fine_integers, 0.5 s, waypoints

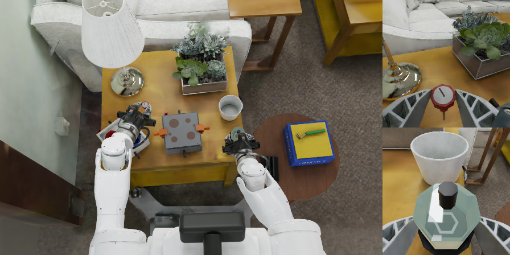R 459 -164 37, 76 5 -65, 7 -100 0, 64. L 563 202 156, 83 -27 -50, -30 -95 2, 29. Camera -11 26 1423, 35 0 -94, -4 -100 -1
45936,-16382,3709,-28266,-982,-13085,6379,56304,20237,15592,25526,-3737,14751,2935

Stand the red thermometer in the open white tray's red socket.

45633,-15186,2376,-28135,-1362,-13048,5268,55152,26811,16561,26197,-1783,15381,1846
